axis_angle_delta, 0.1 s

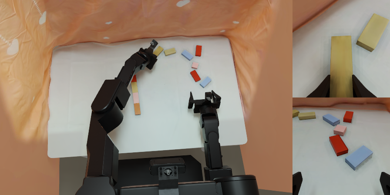R 437 -228 55, 93 0 -37, 0 -100 1, 99. L 671 -15 17, 51 -48 -71, -69 -73 -1, 26. Camera 79 51 1198, 30 -1 -95, -7 -100 -1

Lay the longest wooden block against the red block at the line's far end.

right position: -0.1 -0.1 -0.2
left position: 0.1 0.0 0.2; rotation: 0.36 -0.12 0.92 0.1; gripper: 1.7
